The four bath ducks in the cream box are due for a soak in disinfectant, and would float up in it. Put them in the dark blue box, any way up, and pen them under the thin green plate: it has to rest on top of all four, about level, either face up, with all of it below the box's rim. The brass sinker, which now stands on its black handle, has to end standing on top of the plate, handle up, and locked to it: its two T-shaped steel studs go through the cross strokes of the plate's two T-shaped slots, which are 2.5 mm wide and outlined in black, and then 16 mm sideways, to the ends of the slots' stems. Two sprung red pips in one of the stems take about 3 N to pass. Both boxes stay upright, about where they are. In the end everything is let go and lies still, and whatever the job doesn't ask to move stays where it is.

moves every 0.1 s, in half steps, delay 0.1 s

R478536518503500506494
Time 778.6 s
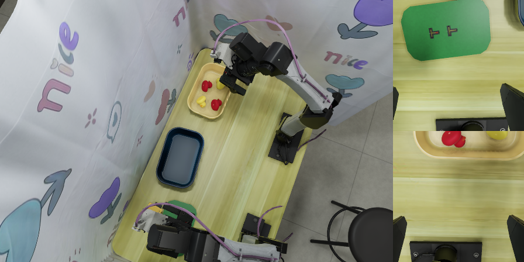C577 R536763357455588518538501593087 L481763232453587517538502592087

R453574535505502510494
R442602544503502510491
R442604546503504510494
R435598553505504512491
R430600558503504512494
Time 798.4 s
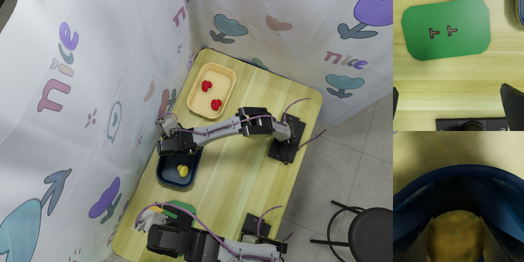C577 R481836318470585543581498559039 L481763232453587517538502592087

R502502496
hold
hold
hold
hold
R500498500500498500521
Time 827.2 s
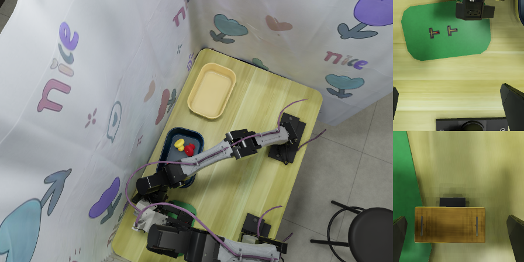C577 R456822245460561432413499549086 L481763232453587517538502592087

R510534499501504492500
R512534499503504490500
R512532499503504490500
R512530499503502492500
R510530499503502492500
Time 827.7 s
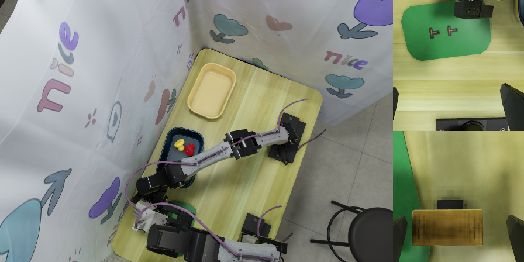C577 R456822244459561432414499551086 L481763232453587517538502592087

R508526499503502494500
R504520502
R504520502
R502518502
R502514502
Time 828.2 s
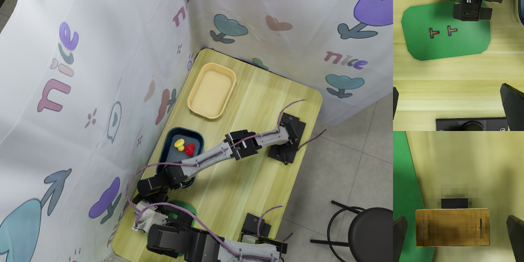C577 R457824244460562433414500551086 L481763232453587517538502592087

R502512502
R500504500
hold
hold
R498496500
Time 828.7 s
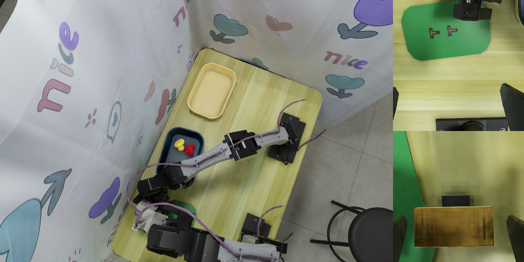C577 R457826244461564434414501552086 L481763232453587517538502592087

R498496500
R498496498
R498496500
R498496500
R498496500
R498496500
R498496500
R500496500
R500496500498500500460
R500496500498500500460
R500496500498500500460
R500496500498500500460
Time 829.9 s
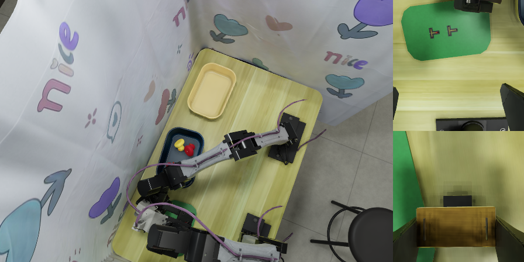C577 R457826244461564433414501551060 L481763232453587517538502592087

R500496500500500500460
R500498500500500500460
R489458495486510497490
R481418490472520497490
R485384491459530494490
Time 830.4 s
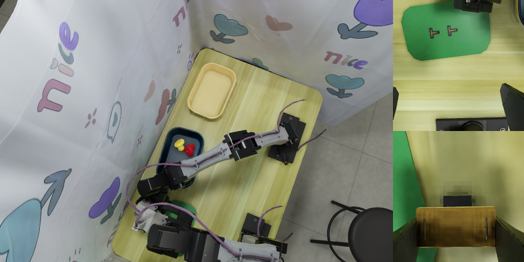C577 R456825244459562433416504555060 L481763232453587517538502592087

R498358496453534493490
R533356531443540492490
R552350559435546495490
R578372592429552489490 L505520530523502488500
R586400608424554484490 L508540557546504475500
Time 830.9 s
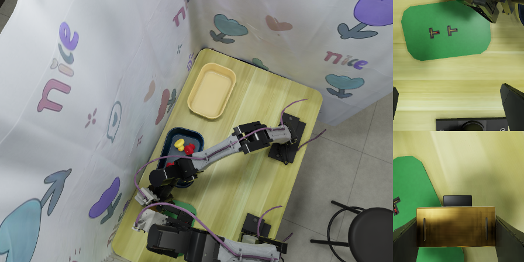C577 R462809249441538429433525570060 L481764232454587518538501592087

R592428611421556478490 L511556583565506465494
R588444612421556474490 L512560599576508460494
R582446610419558476490 L513556609582510455493
R576440613420560480490 L516552611586510453500
R572438615418562480490 L518550613586510453495
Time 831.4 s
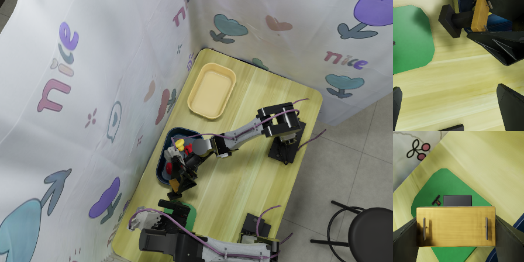C577 R483803270420514441462564567060 L481777248473580554537457582079

R568438618418564482490 L520546611587510451500
R567440622418566486490 L523540608587510449495
R567442626416568489490 L527536606587510445500
R561444622417568491490 L537530603586512441495
R557444619419568494490 L549522600586514435500
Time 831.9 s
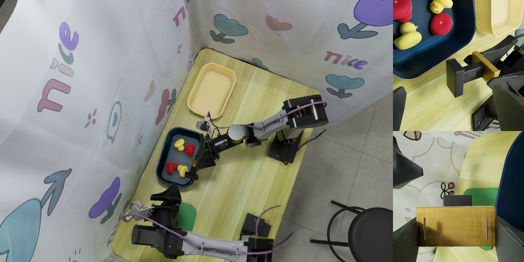C577 R499798289405506468491590542060 L478789265486550585531420552073

R520450576425564498490 L570508593583518427500
R486458538430560499490 L593498585577522412500
R476472519450544499490 L590498551549522406500
R478470522468532503490 L573504529527520415500
R481458528483524510490 L558508512510516421500
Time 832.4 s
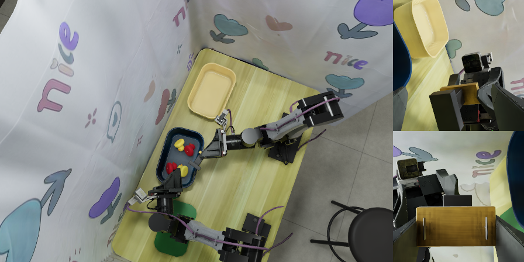C577 R504797297400508497507599507060 L483790282496505600528404505071

R484458516489516511490 L534508502500512438500
R485458510493510511490 L518506500498508464500
R486458505493508511490 L514508501498506480500
R490466503495506509490 L514512501499506486500
R496480502498502504490 L514512501499506490500
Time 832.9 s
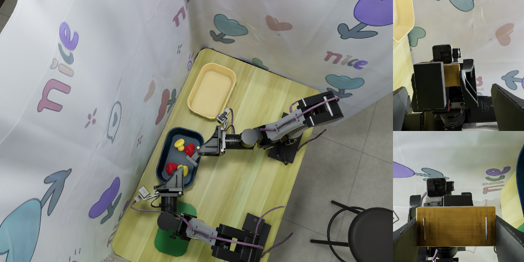C577 R502794300400505505505600501060 L487789283501501600502400501071

R498488500 L512512501499504492500
R500490500 L506506499
R500490500 L504502500
R500494500
hold
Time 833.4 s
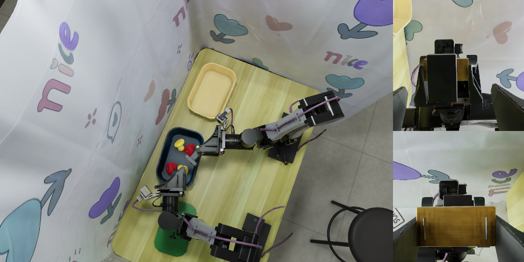C577 R501792300400504506504600500060 L488790283503502600497400502071

hold
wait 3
L510504517498500500492
L522508534496498500492
L529510545494496503488
L527504545495490507492
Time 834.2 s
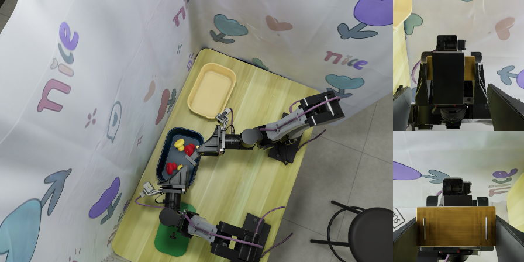C577 R501792300400504506504600500060 L492792286507504600494400504062

L518492540499488512495
L513486533501488512500
L500486520501490510500
L493484509501490510500
L488482501503490510460
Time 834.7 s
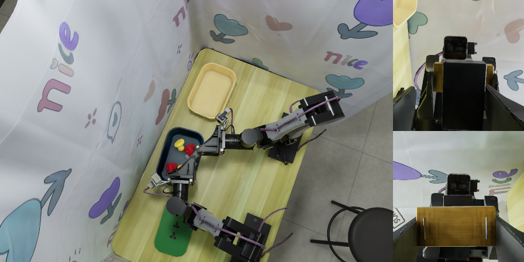C577 R501792300400504506504600500060 L498795293505506600494400507056

L492482501503492508460
R500494500 L494486501501494506460
R500490500496500504490 L494490501500494504470
R500492500 L494492501500496504470
L494496501500496502470
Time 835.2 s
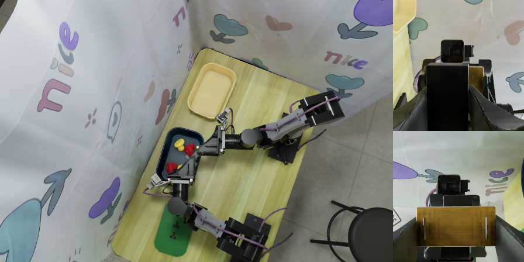C577 R501792300400504505504600502060 L497793293504505600498400505031

L494498501
L494498501
L494500501
L494500501
L496500500
L496500500
L496500500
L496500500
L496500500
hold
R500500498498500500523
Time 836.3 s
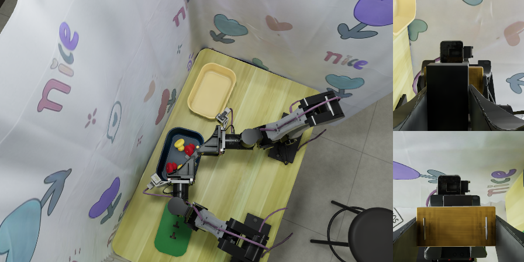C577 R501792300400504506504600501060 L497792293503505600498400505031

R500500498500500500523
R500502500500500500520
R502518502506500495500 L506498499
R502518500506500495500 L508498499500506500490
R502518500506500495500 L508498499
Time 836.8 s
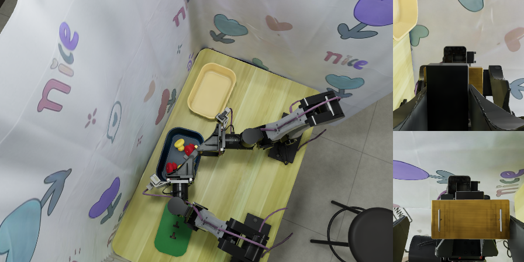C577 R501790300400501506501600498082 L496793294500506600498400506031

R502518500506500495500 L508498499
R528518497507500493500 L481498472498504502490
R554518492509498491500 L456500442494502503490
R548510497508500495500 L446498409476498521490
R527502505 L453492392458496541490
R496534478524494479492 L470472384452506577490
R481552450542480463492 L458462386449514608490
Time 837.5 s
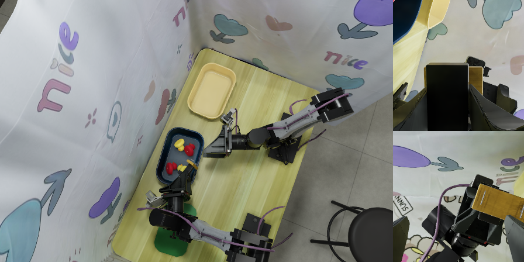C577 R507790297400504502504600501081 L491800278498532595475408531031

R464536423554468458488 L447480381441514609490
R452518404558460462492 L445498377432510598490
R451524398562454459488 L445506373426506584490
R453530398564452459492 L446504371423500572490
R451530400562452459488 L446502367422496564490
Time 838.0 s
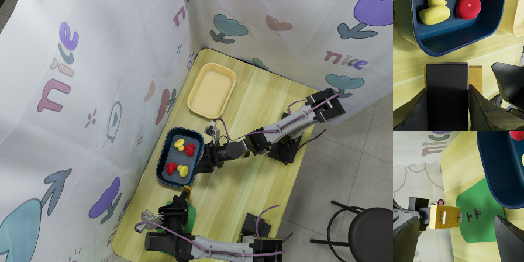C577 R499801280411545488536583542060 L485801251476568569520433572031

R451530400562452459492 L450498364422492558490
R452532404562452459488 L454502368425490552490
R450534405560452460492 L459506372427488548490
R453540414557454464489 L478534402443490536490
R456546422551458467493 L499564430458492520490
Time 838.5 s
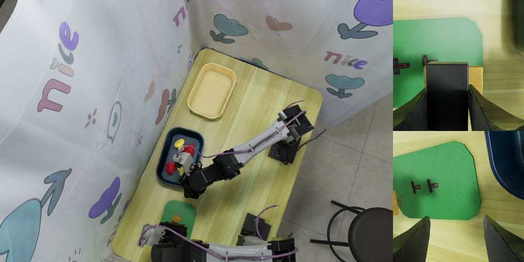C577 R490807262435575488541548578044 L477803230450579535530478593031

R475568452540468476495 L506582459473494509490
R487586475527476487500 L504586477483496506490
R504604498519484490500 L495564490490496505490
R504612504515490492500 L490548497
R509608507515494488500 L486524501
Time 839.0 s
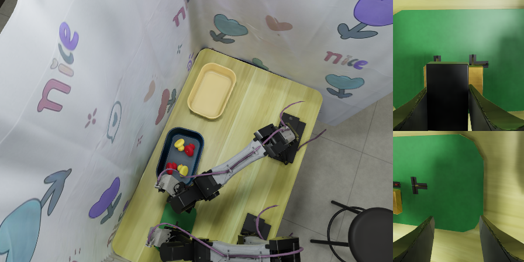C577 R484818252446584491531530590038 L477819222443580519527496596031

R509598507515496486500 L492514503
R509568505511496491500 L496506504
R509544505510496495500 L496504504
R511532507510498495500 L496504504
R513532509509498493500 L498504504
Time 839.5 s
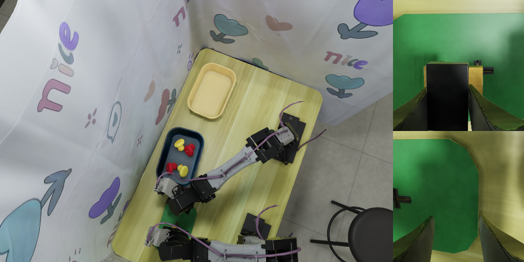C577 R483828252448585492530527592038 L476821222443580518527497596030

R513534509509498493500 L500504504
R513532509509498493500
R513530509509498493500
R511522509508498495500
R507512507
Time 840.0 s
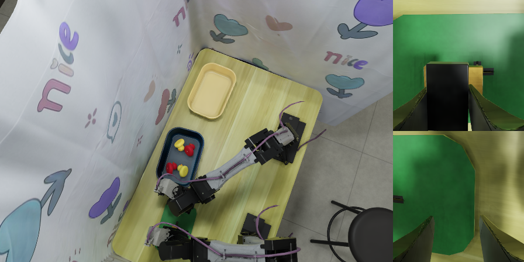C577 R485831252451587494529524593038 L476822222443580518527497596030

R503506508
R498502504
R498502504
hold
hold
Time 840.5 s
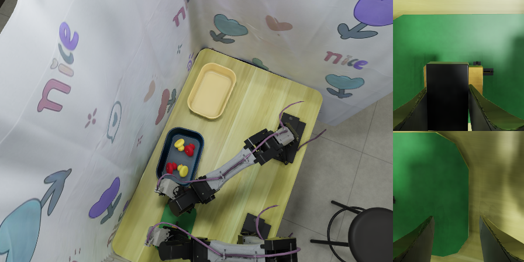C577 R485832253451587495529522593038 L476822222443580519527497596030

hold
R504504498 L505510506497500506490
R508506497500504500500 L509520509491498515490
R510512497 L513520505491496511490
R506514497 L510508495493494507490
R500512496 L505506489494492503490
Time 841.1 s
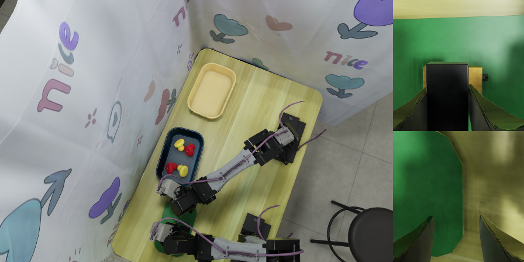C577 R487835253452588497529520594038 L476825225438576519529500596030

R496512496496504502500 L505508489496494500490
R493510495496504502500 L507508489496494498490
R493510495 L507508489496496498490
R493504495 L507508489496496498490
R495500494 L507508489496496498490
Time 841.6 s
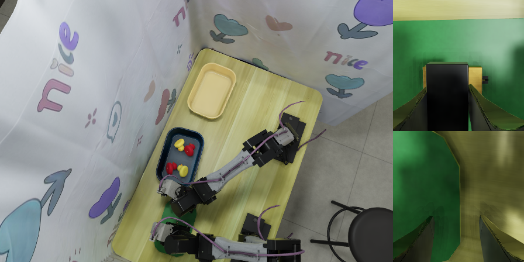C577 R487837253451587497529520594038 L476825225437575518528500596030

R495502494 L507506489496496496490
R495502494 L507506491496496496490
R495502494 L505506491
R498500496 L505506491
L505506493
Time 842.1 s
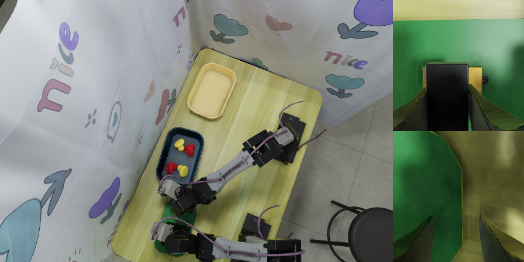C577 R486837253451587496530521593038 L476825225437575518528501596030

L506506495
L506506495
L504504496
L504504496
L504504498
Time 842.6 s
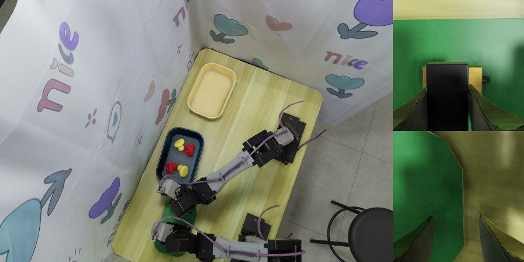C577 R486837253450587496531521593038 L476825224436575517527502596030

L502504498
hold
L496496502
L496496502
L496496502
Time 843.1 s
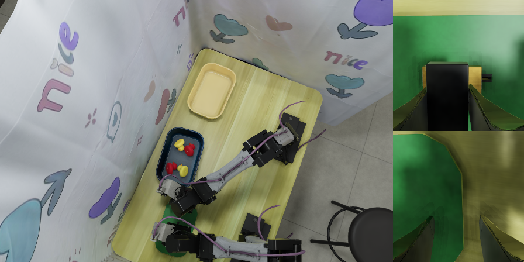C577 R486837253450587496531521593038 L477826224438577515526502597030

L496496504
L496496504
L496496502
L496496502
L496496502
L496496502
L496496502
L496496502
L496500504
L499502508
L501504510
L501504514
L501504514
L504504516
L504504518
L504504518
L504504516
R500500500 L504504516
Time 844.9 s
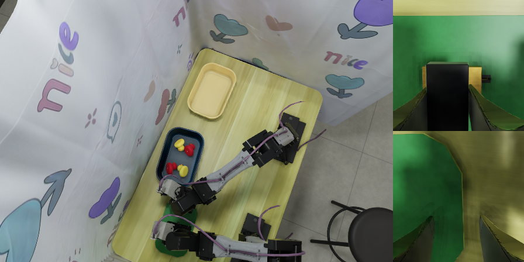C577 R486837253450587496531521593038 L477826224438577513525504597030

L504504516
L504504516
L505502512
L505504510
L505502508
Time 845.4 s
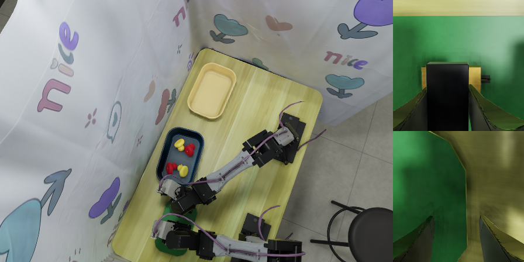C577 R486837253450587496531521593038 L477826225437576514525504597030

L505502506
L506502503
L504502504
L504502504
L504502504
